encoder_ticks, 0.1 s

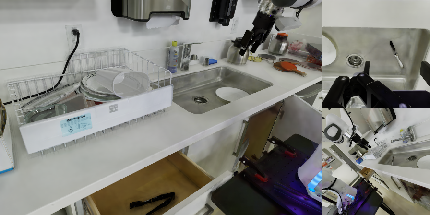R joints -2 -27 -15 -149 -7 139 -13, 439 -129 274, 26 -2 -97, 0 100 -2, 78. Camera -29 705 499, 66 -55 -50, -61 -79 7
2025,1743,1876,351,1973,3627,1897,78

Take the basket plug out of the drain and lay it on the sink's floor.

2031,1861,1854,402,1997,3701,1900,69
